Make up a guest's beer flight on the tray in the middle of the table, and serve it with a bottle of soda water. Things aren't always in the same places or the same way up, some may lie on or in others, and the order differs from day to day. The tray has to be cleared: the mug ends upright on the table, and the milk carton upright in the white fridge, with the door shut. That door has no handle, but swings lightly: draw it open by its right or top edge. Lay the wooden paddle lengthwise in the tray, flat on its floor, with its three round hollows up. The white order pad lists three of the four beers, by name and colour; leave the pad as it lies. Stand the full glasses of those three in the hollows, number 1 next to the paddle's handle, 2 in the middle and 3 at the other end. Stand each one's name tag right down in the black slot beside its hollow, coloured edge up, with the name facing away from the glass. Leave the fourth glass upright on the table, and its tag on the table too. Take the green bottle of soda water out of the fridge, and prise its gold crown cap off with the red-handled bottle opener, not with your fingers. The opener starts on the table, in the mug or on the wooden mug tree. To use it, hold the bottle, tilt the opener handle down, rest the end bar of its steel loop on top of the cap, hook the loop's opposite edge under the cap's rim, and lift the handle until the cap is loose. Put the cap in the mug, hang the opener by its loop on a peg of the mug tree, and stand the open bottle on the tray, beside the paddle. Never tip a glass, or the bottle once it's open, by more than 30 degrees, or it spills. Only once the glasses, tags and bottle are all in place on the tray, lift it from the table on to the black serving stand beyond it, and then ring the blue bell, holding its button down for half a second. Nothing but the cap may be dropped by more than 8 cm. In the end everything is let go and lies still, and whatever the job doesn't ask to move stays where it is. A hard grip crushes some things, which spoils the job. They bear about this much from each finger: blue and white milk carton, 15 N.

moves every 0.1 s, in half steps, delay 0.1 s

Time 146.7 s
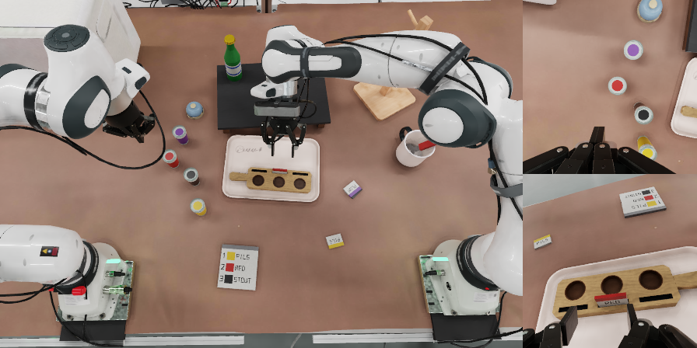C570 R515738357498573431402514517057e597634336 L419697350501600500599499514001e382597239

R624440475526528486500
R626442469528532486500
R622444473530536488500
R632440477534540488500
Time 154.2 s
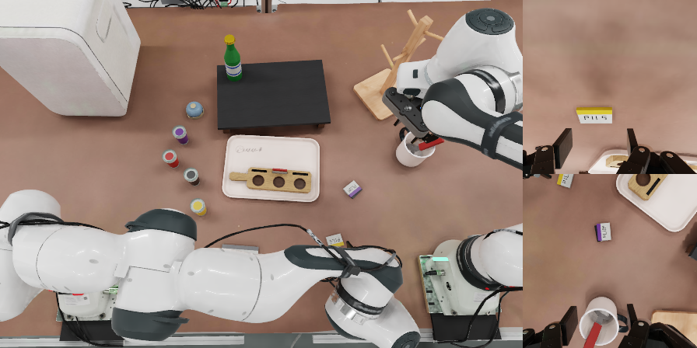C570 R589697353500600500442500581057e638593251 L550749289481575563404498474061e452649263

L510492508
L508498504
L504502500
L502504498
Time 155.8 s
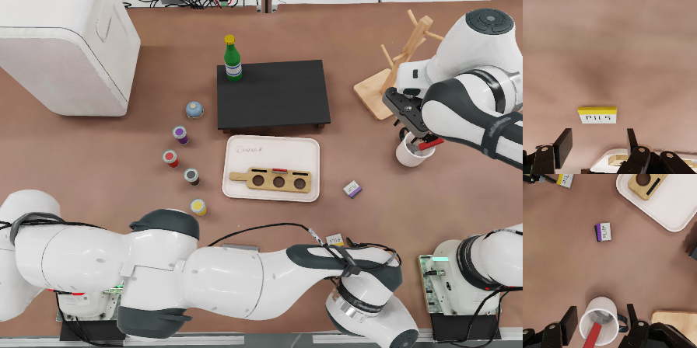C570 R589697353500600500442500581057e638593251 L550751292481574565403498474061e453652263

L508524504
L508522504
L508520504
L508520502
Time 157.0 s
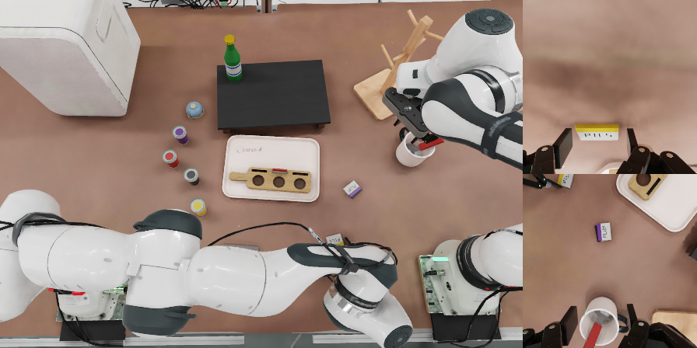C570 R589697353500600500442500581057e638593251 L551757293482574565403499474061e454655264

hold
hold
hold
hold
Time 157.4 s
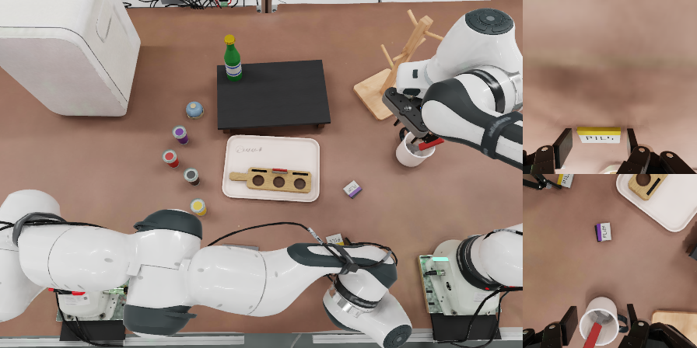C570 R589697353500600500442500581057e638593251 L551758293482574565403500474061e454656264

L500498500500502500460
L500498498500502500460
L498498498500502500460
L496498498500502502460
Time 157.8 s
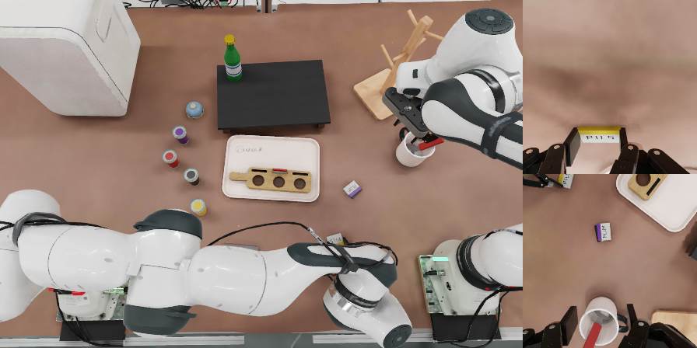C570 R589697353500600500442500581057e638593251 L552757293483574565403500474045e454656264

L494498500500500502460
L494498500500500502460
L494498500
L494498500
L494498500
L494498500
L494498500
L494498500
L494498500
L496498500
L496498498
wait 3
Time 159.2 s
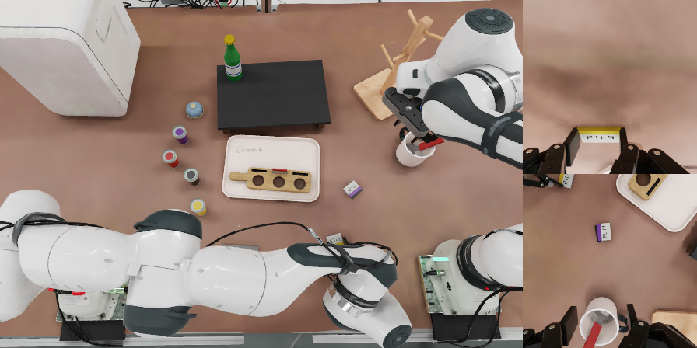C570 R589697353500600500442500581057e638593251 L551757293483574565403500475045e454655264

L496474502
L496450504496500500490
L484422526484500502490
L472402548470500504490
L453402570456500506490
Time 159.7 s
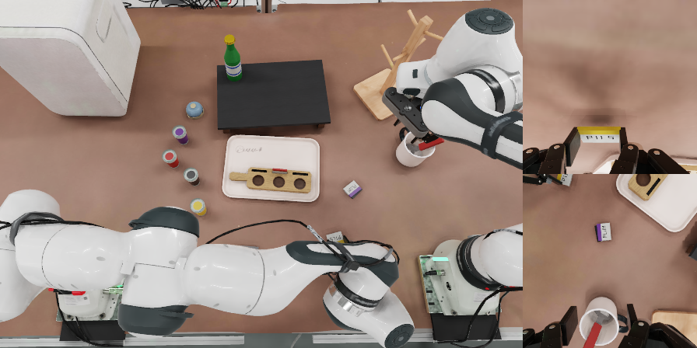C570 R589697353500600500442500581057e638593251 L550750296482575563403497476045e451647267

L441410581444500505490
L435430577442500505490
L435446565444502503490
L450466542456502500490
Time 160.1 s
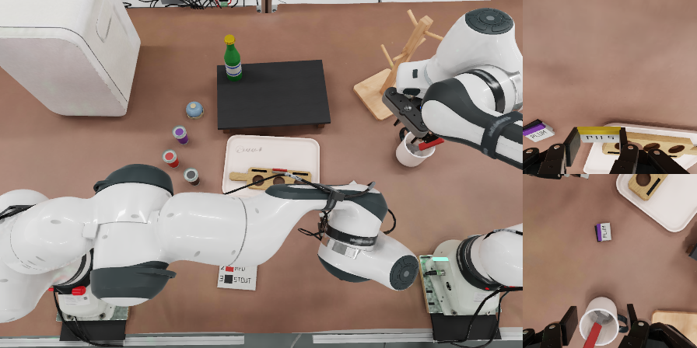C570 R589697353500600500442500581057e638593251 L541736311477588542404486477045e445631280

L456474532456502500490
L458476530454502498490
L470480524460502498490
L468476538458500496490
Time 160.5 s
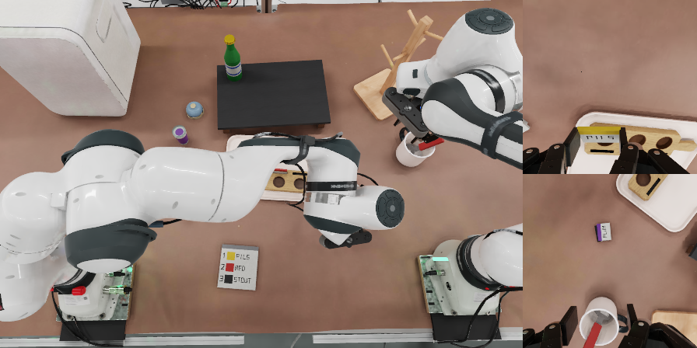C570 R589697353500600500442500581057e638593251 L534733317475593526404480481045e438623289

L466474544456500494490
L476478532462500494490
L470478540460500494490
L464478542456500494490
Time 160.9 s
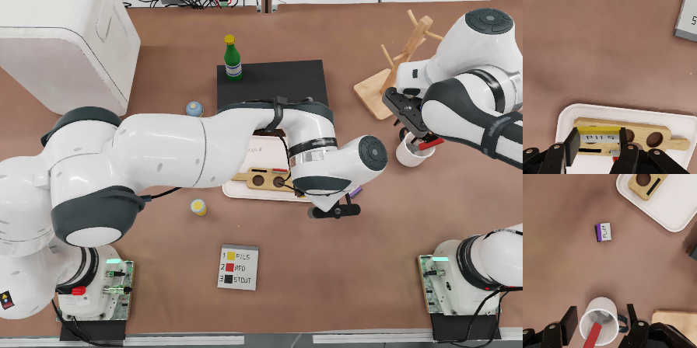C570 R589697353500600500442500581057e638593251 L526730325475597506404476486045e432619298

L474482528464500494490
L468482536460500494490
L462484540454500492490
L474486526462500492490
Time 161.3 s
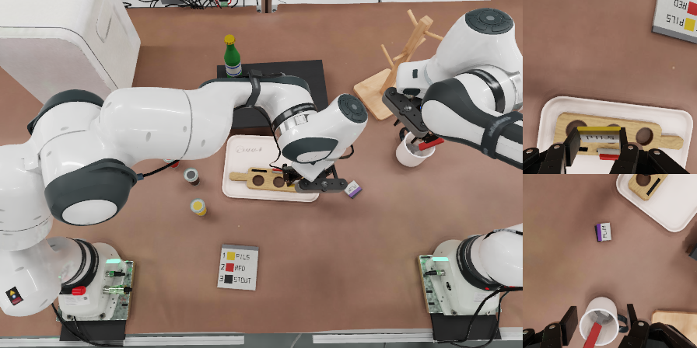C570 R589697353500600500442500581057e638593251 L518729331475596487404474492045e428618305

L470488538460500492490
L466492540456500490490
L458500544448500490490
L456508552444498487490
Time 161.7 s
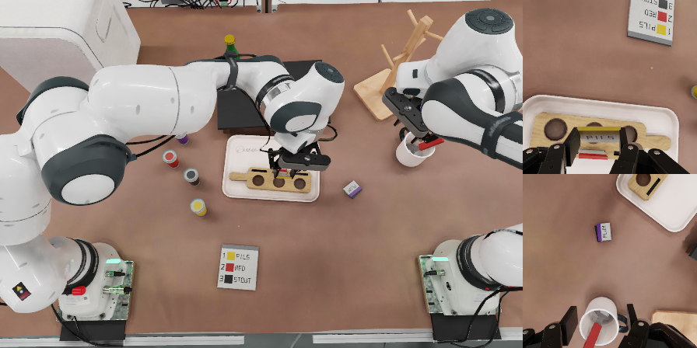C570 R589697353500600500442500581057e638593251 L510728336476592471404474497045e424618311

L455518558442498485490
L463526558442498483490
L492522542456498484490
L496530540458496484490
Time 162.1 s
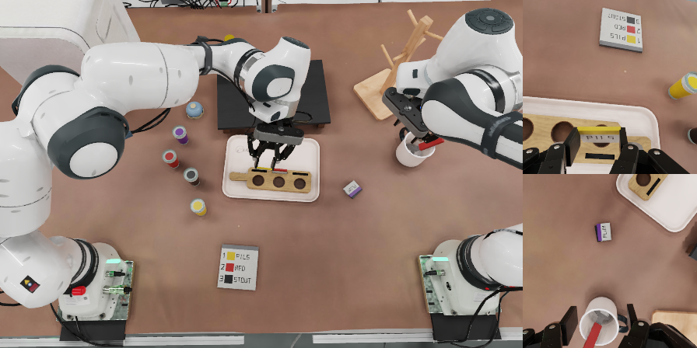C570 R589697353500600500442500581057e638593251 L495731344478581445403477505045e419623322

L498532536460496484490
L502526532464498486490
L506534534470496486490
L514536530476496486490
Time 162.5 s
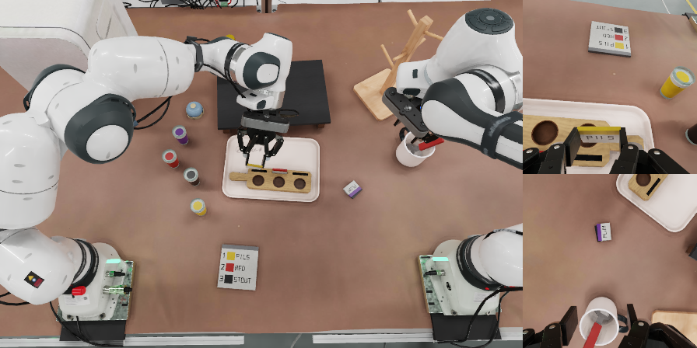C570 R589697353500600500442500581057e638593251 L489736347480572433402481509045e418631330

L520536526480494486490
L524526522484494488490
L528522518490494490490
L530518518492496490490
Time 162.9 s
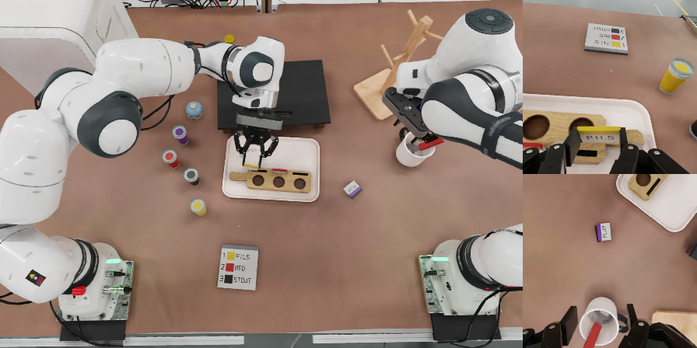C570 R589697353500600500442500581057e638593251 L487742349481568429402484510045e418636334

L532516516494496492490
L530516516496496492490
L528516518496494492490
L528518518496496492490
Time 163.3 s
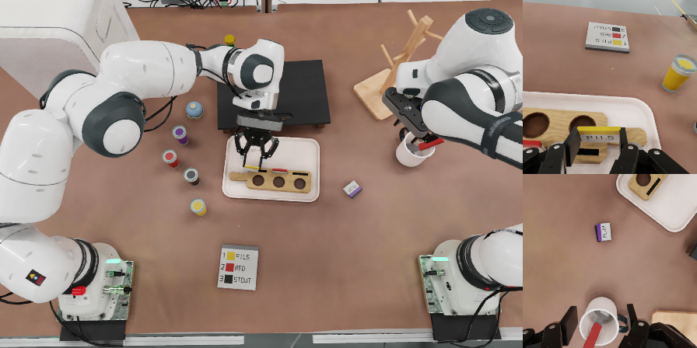C570 R589697353500600500442500581057e638593251 L488744348481567428402484511045e418639335

L528520520498496492490
L528516520498494492490
L528514520498494492490
L530510522498494492490
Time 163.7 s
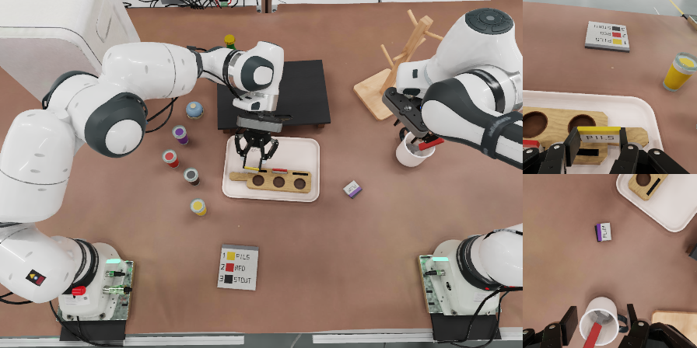C570 R589697353500600500442500581057e638593251 L488745348481566427402484511045e419640335

L530508522500494492490
L530506522500494492490
L528506522500496492490
L526506520498496492490
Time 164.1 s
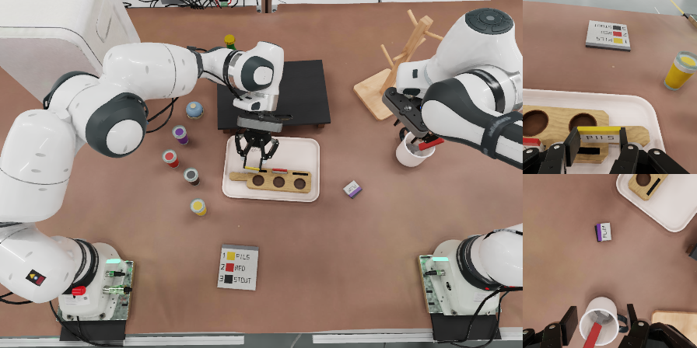C570 R589697353500600500442500581057e638593251 L488746349482566427402485510045e419641336

L522504516498496494490
L514502510
L506498506
L502494500
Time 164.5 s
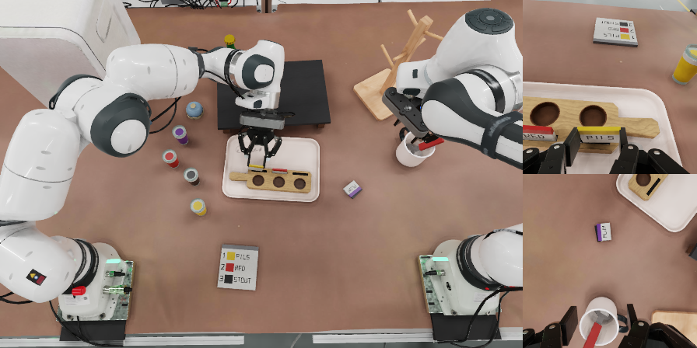C570 R589697353500600500442500581057e638593251 L491748351486566427401488508045e419644337

L498492498
L496492494
L496494494
L496496496
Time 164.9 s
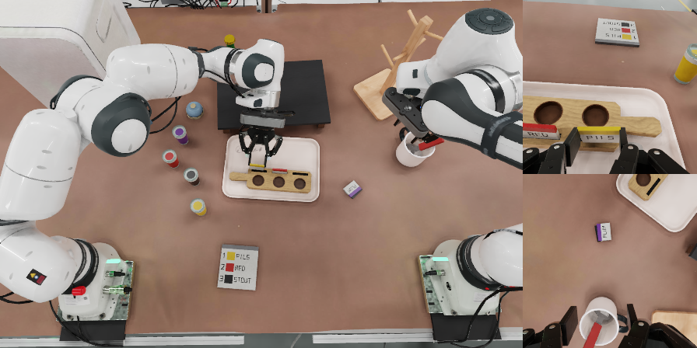C570 R589697353500600500442500581057e638593251 L492747351486566426401488508045e419644337

L496496498
L496496498
L496496498
L496498498
L498498498
L498498498
L496498498
L496498498
L496500498
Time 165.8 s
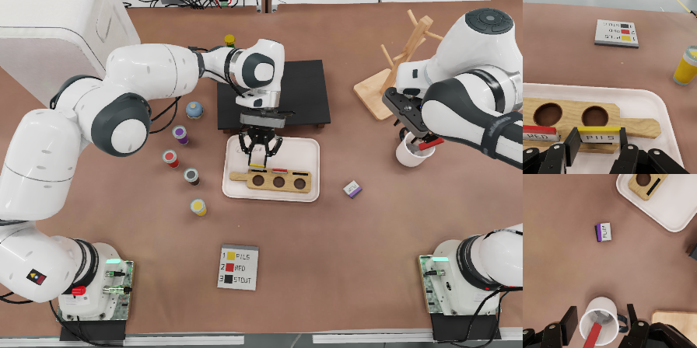C570 R589697353500600500442500581057e638593251 L492747351486566426401488509045e419644337

L496500498
hold
hold
hold
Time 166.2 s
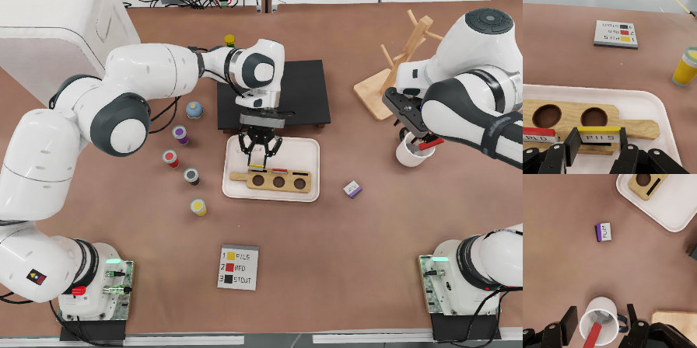C570 R589697353500600500442500581057e638593251 L491746350485566426401488509045e419644337

hold
hold
L504500498
L506500494
L506500492
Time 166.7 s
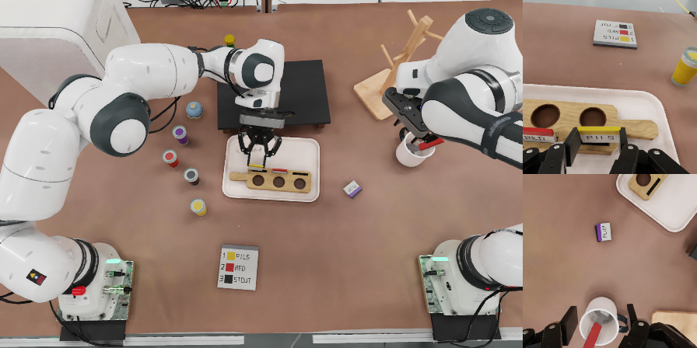C570 R589697353500600500442500581057e638593251 L491746350485566426401487509045e419644337

L508500492500502498490
L508502494
L508502498
L508504502
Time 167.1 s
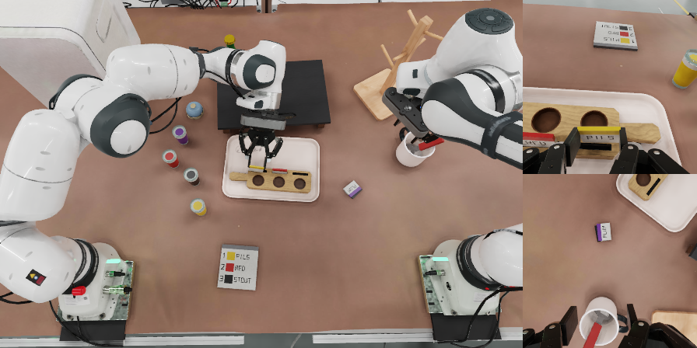C570 R589697353500600500442500581057e638593251 L492746349484566426401487510045e419643336

L508504506
L508506508
L510506510502498496490
L510506510
L508506510
L506504508
